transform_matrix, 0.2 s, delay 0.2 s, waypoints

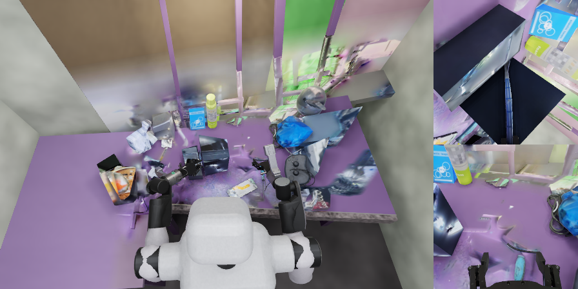R 462 -215 161, 79 13 -59, 16 -99 1, 70. L 469 91 152, 60 -68 -41, 66 13 74, 9. Camera -90 19 1284, 50 -1 -86, -5 -100 -2
right matrix: 0.586 0.163 0.794 0.462 0.102 -0.987 0.127 -0.215 0.804 0.007 -0.595 0.161; gripper: 0.070
left matrix: 0.453 0.657 0.603 0.469 0.716 0.135 -0.685 0.091 -0.531 0.742 -0.409 0.152; gripper: 0.009

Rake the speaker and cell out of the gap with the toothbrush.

left matrix: 0.446 0.662 0.603 0.468 0.715 0.142 -0.685 0.090 -0.539 0.736 -0.410 0.128; gripper: 0.000
